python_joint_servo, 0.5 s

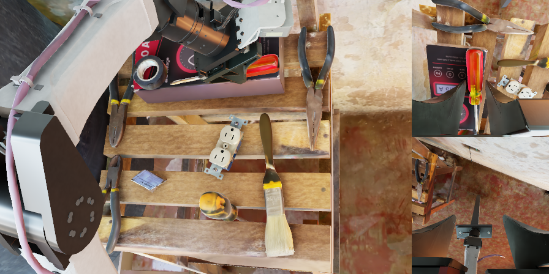R joints -10 86 110 -88 -5 -9, 271 -349 316, 44 0 -90, -1 -100 -1, 87. L joints -30 119 95 -57 28 69, 337 53 81, -12 -48 -87, -98 21 3, 35. Camera 6 12 685, 37 19 -91, -25 -92 -29
right.servo_j([-0.181, 1.492, 1.913, -1.538, -0.085, -0.151])
right.gripper.move(0.087)
left.servo_j([-0.531, 2.076, 1.662, -1.001, 0.497, 1.206])
left.gripper.move(0.035)

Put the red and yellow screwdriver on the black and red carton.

left.servo_j([-0.532, 2.021, 1.765, -1.125, 0.486, 1.142])
left.gripper.move(0.034)
